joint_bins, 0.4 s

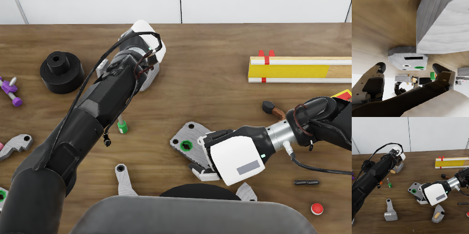R joints -59 -32 88 22 -103 -5 -58, 425 -27 27, 54 48 -69, -68 73 -2, 90, tips -5 82 187, -4 192 181, -14 122 115, -33 124 111, -52 127 109. L joints -48 10 -37 44 85 -6 -38, 632 153 31, 11 53 -84, 84 -50 -20, 56, tips 9 102 184, 8 178 179, 17 123 114, 36 124 110, 55 127 108. Camera -5 -6 864, 52 5 -85, 0 -100 -6

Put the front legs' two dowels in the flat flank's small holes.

128 128 128 128 128 128 128 234 128 128 128 128 128 128 128 128 128 128 128 128 128 128 128 128 128 127 128 127 129 128 107 128 131 128 128 126 128 128 128 128 128 128 128 128 128 128
